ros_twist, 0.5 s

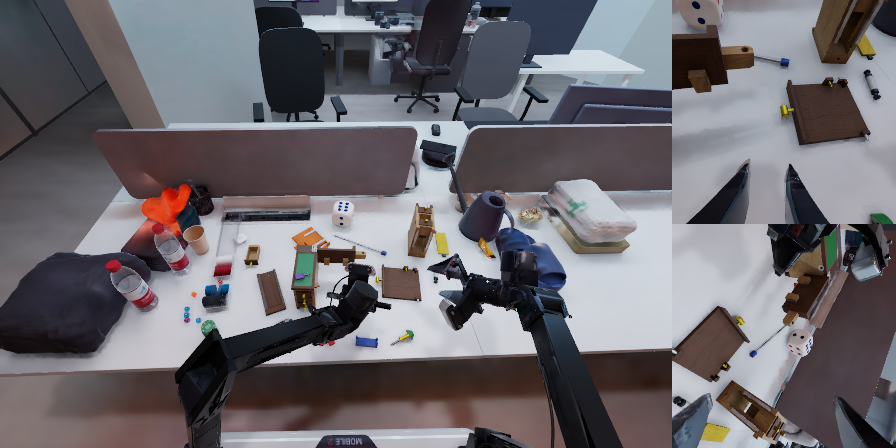R 333 -238 254, 56 61 -56, 30 49 82, 81. L 376 -65 145, 77 -32 -55, -30 -94 13, 25. Camera -57 29 865, 69 -2 -72, -2 -100 1

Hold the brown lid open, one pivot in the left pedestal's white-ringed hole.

right_twist: {linear: {x: -0.035, y: -0.056, z: 0.021}, angular: {x: 0.10, y: 0.06, z: -0.08}}
right_gripper: {position: 0.082}
left_twist: {linear: {x: 0.049, y: -0.096, z: -0.061}, angular: {x: 0.11, y: 0.08, z: 0.12}}
left_gripper: {position: 0.024}
